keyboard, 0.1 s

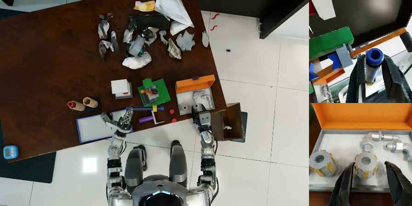R 210 1167 102, -18 34 92, 98 0 19, 40. L -98 1024 83, 38 -42 82, -5 -90 -43, 18. Camera 1189, 0 99 10, 100 0 0

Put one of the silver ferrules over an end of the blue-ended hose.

R> d1 x1 L> x18
